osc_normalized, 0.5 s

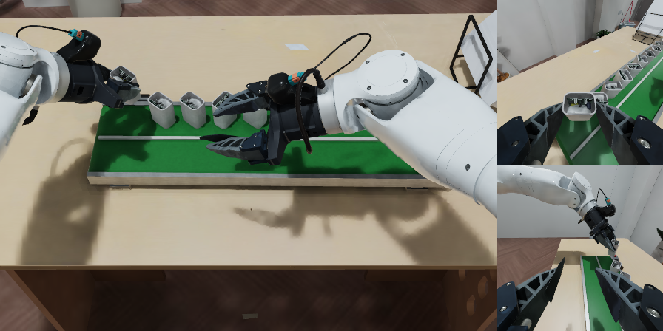R 530 83 198, 4 94 -35, 100 -4 0, 49. L 670 255 135, 58 -44 -68, -61 -79 -1, 42. Camera 3 -3 869, 57 4 -82, 4 -100 -2

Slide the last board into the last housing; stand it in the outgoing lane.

[0.000, 0.000, 0.000, 0.000, 0.000, 0.000, -0.24, 0.007, 0.004, -0.214, 0.008, -0.003, 0.213, 1.00]
